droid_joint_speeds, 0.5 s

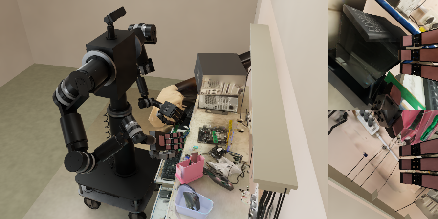R joints 136 -54 -121 -103 -92 -80 32, 536 -298 224, 63 -4 -77, 22 97 12, 43, tips -24 93 159, -32 134 162, -35 156 139, -33 175 112. L joints 84 73 150 48 147 -62 44, 334 303 -75, 31 -68 -66, -95 -20 -25, 46, tips -23 -98 157, -28 -145 160, -36 -165 136, -35 -184 109. Camera 864 -1477 1323, -28 78 -56, 94 34 0

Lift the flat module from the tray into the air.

[0.00, 0.00, 0.00, 0.00, 0.00, 0.00, 0.00, 0.64, 0.000, 0.000, 0.000, 0.000, 0.000, 0.000, 0.000, 0.000, 0.000, 0.000, 0.000, 0.000, -0.09, 0.09, 0.10, -0.27, -0.04, -0.14, -0.06, 0.59, 0.000, 0.000, 0.000, 0.003, -0.007, 0.006, 0.004, -0.008, 0.006, 0.004, -0.010, 0.007]
